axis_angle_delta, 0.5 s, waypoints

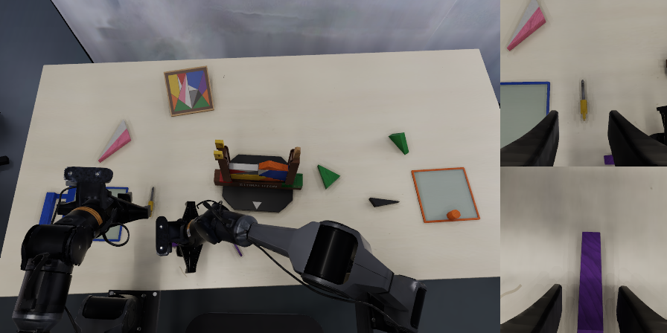R 160 183 33, -1 47 -88, 100 5 1, 38. L 218 274 232, 58 -1 -82, -7 -100 -4, 33. Camera 7 6 907, 37 0 -93, -3 -100 -1

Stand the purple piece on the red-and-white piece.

right position: -0.1 0.5 -0.7; rotation: 0.25 0.95 -0.21 0.6; gripper: 0.0
left position: 0.0 0.0 0.0; gripper: 3.4
